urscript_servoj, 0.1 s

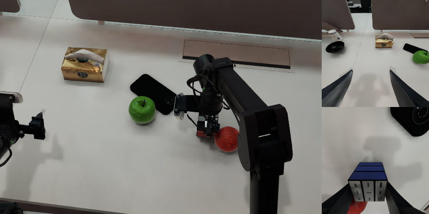R joints 22 117 94 -65 0 -68, 370 -165 43, -1 0 -100, 100 -2 -1, 57. L joints 7 33 27 -22 6 4, 267 322 166, 88 1 -48, 0 -100 0, 88. Camera -180 -91 960, 54 6 -84, 12 -99 0
servoj([0.3869, 2.0418, 1.6414, -1.1322, 0.0017, -1.1851]) # right
rq_move(89) # right
servoj([0.1252, 0.5682, 0.4724, -0.3766, 0.1077, 0.0731]) # left
rq_move(0) # left

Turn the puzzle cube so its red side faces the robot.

servoj([0.3879, 2.0375, 1.6145, -1.1024, 0.0042, -1.2024]) # right
rq_move(207) # right
